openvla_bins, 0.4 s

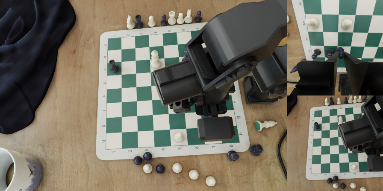R 137 19 528, 10 35 93, -4 -93 35, 9. Camera 563, -10 -34 -93

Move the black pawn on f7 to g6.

124 133 127 128 128 128 0
